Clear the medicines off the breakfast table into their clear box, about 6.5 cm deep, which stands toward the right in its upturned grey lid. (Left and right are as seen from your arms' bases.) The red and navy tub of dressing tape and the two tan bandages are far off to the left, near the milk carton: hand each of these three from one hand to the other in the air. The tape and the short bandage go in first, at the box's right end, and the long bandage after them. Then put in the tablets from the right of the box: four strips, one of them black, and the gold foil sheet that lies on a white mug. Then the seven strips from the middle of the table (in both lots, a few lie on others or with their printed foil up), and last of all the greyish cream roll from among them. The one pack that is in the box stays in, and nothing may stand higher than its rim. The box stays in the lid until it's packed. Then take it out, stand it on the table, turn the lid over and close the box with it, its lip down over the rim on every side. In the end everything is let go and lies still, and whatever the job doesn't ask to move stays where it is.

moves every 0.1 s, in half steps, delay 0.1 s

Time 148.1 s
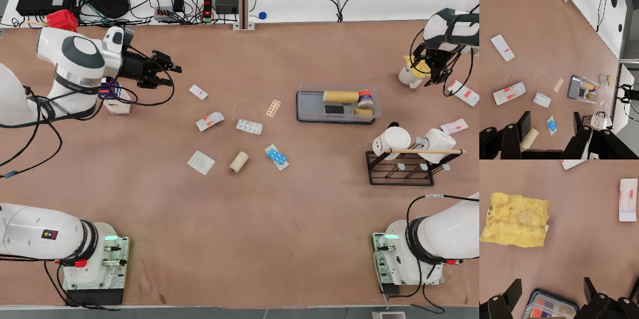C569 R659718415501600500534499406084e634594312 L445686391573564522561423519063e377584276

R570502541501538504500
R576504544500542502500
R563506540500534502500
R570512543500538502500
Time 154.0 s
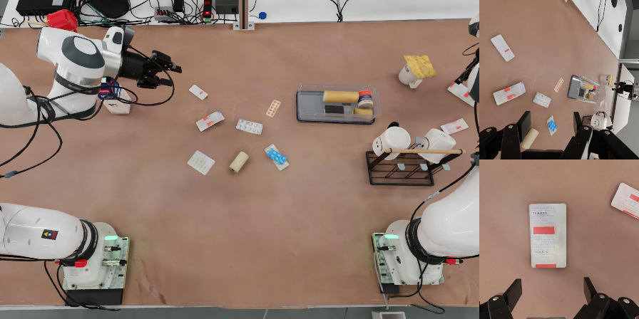C569 R716741430499600499431499428084e651626342 L445686390573564522561423519063e377584276

R527562505502504498500
R526560507
R522546510
R519540512
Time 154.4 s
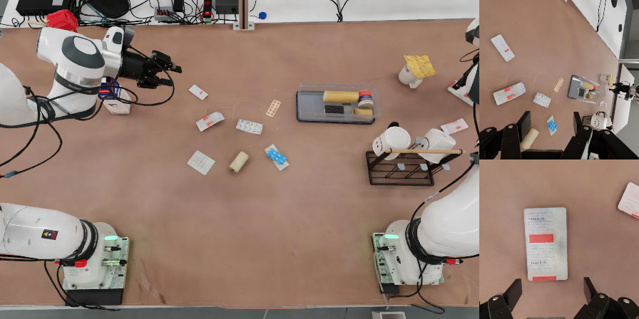C569 R717747429499600499430498429084e652629343 L445686390573564522561423519063e377584276

R515536515
R514534518
R514532518
R516532517
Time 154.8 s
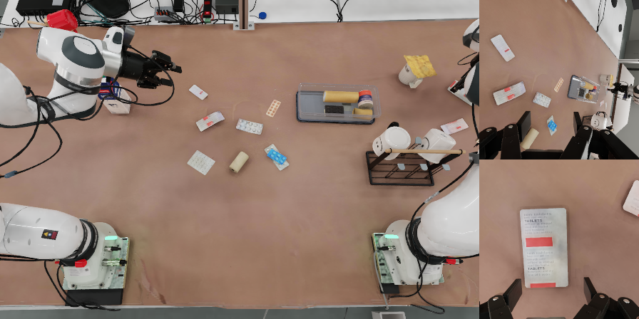C569 R718752428499600499429498429084e653631344 L445686390573564522561423519063e377584276

R516532517
R516534519
R516532519
R516528519
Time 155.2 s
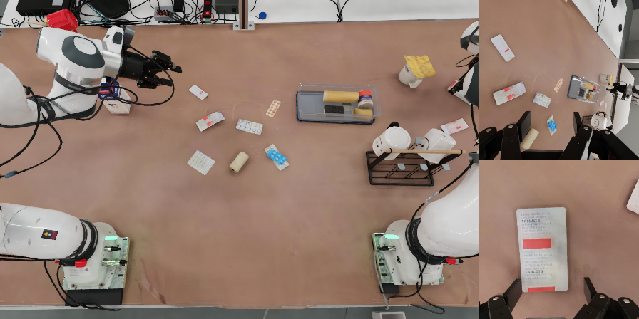C569 R718754428499600499429498429084e653632344 L445686390573564522561423519063e377584276

R517522521
R517516521
R517514521
R517514521
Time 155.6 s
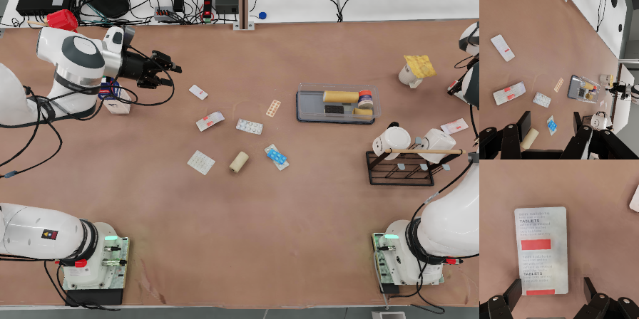C569 R718756428499600499429498429084e653633345 L445686390573564522561423519063e377584276

R514514520
R514514518
R511512514
R506506511
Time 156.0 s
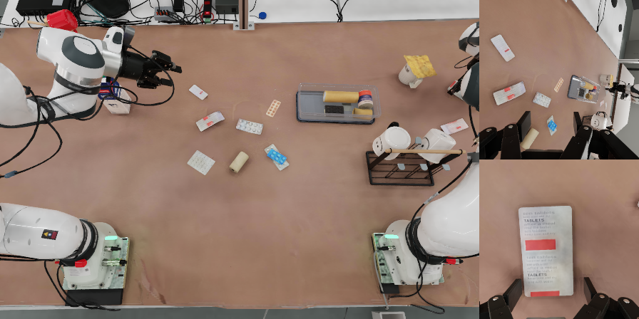C569 R719757429499600500429499429084e654635345 L445686390573564522561423519063e377584276

R501500506
R498494502
R498492498
R497494496
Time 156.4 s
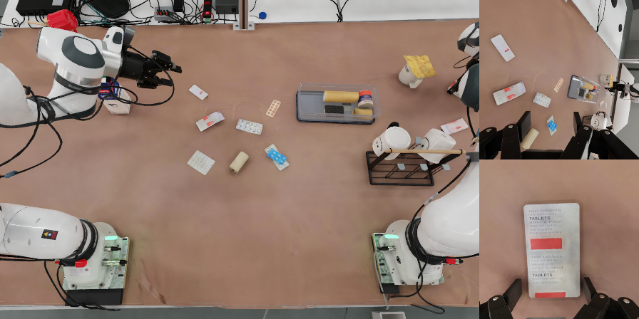C569 R720758431500600500430500429084e654637346 L445686390573564522561423519063e377584276

R497496495
R497496495
R497496495
R497496495
R497496495
R497496495
R497496495
R496496493
R496498493
R496498493
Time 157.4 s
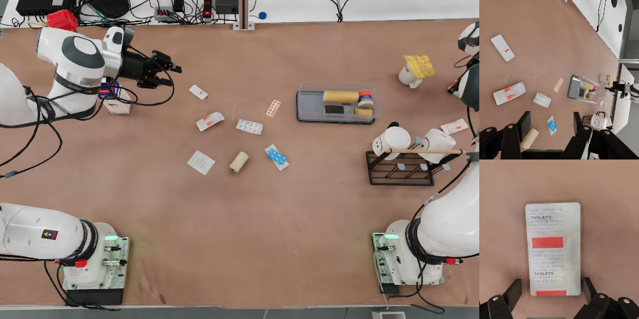C569 R720758431500600500430500429084e654637346 L445686390573564522561423519063e377584276

R497500495
R497500496
hold
hold
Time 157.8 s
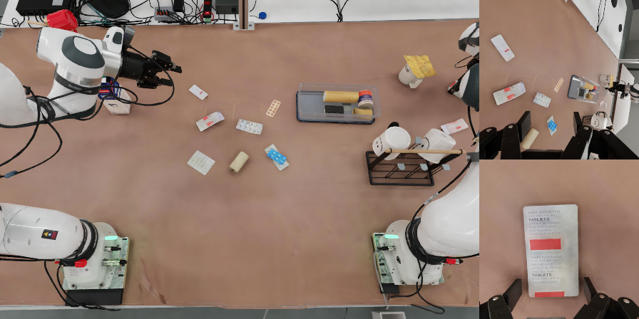C569 R720757430500600500429500429084e654636346 L445686390573564522561423519063e377584276

R498500500498500498460
R498500500498500498460
R498500500500500498460
R502500500500500498460
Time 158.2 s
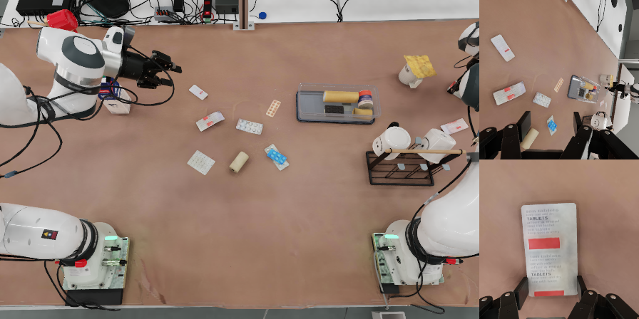C569 R719757430499600500429499429067e654636346 L445686390573564522561423519063e377584276

R504500499500500498460
R506500499500500498460
R506500499
hold
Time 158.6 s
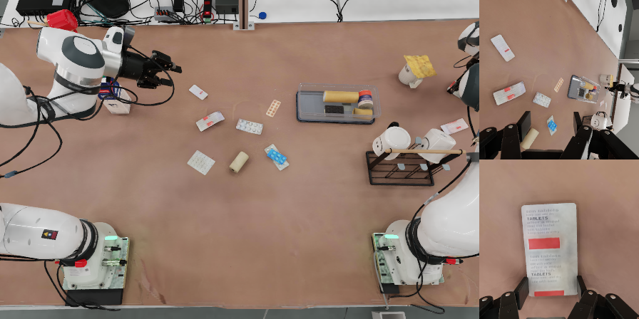C569 R719757430500600500430499429067e654636346 L445686390573564522561423519063e377584276

hold
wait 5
R502470500
R500440500
R481408498500498502490
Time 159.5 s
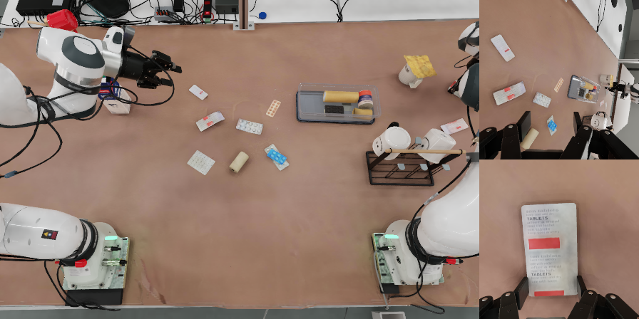C569 R720756431500600500430500429067e653635345 L445686390573564522561423519063e377584276

R459384490499494506490
R424378479500488510490
R396378470502484512490
R378384462503480514490
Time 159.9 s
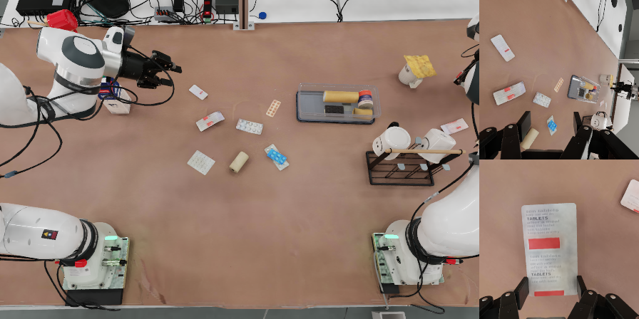C569 R715741432499600502431500428067e650626342 L445686390573564522561423519063e377584276

R370390455503476516490
R366398452503474516490
R366404452503474516490
R379424456503476514490
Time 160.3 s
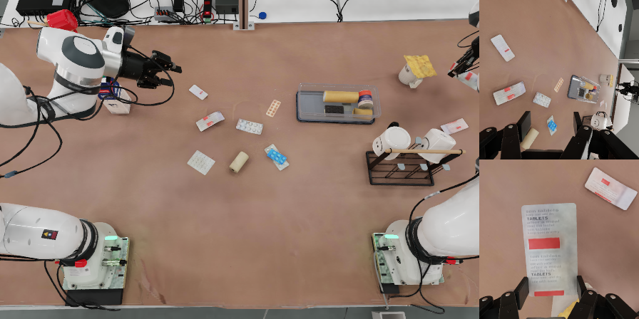C569 R697726429492600504438498422067e643612332 L445686390573564522561423519063e377584276

R390442459504478511490
R401456463504480511490
R429470472504484507490
R430478478504484507490
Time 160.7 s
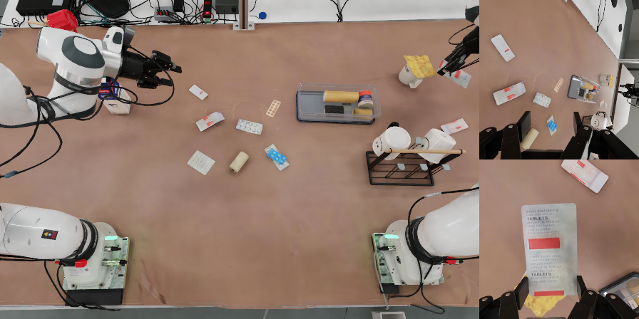C569 R679717424485599504445495417067e639602323 L445686390573564522561423519063e377584276

R427482482505482505490
R415484483507482507490
R431486490507484505490
R426486489507486505490
